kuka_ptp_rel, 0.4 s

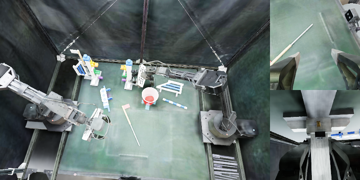R joints -33 32 0 59 24 104, 274 74 52, 7 70 -71, -100 9 -1, 30. L joints -21 -28 49 11 25 -13, -99 143 187, -17 -68 -71, -97 25 -1, 60. Camera -229 14 984, 42 2 -91, 8 -100 1

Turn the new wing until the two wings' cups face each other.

R: PTP_REL {A1 -0.08, A2 0.02, A3 -0.12, A4 -0.18, A5 0.11, A6 0.14}
R: GRIP(0.0)
L: GRIP(60.8)
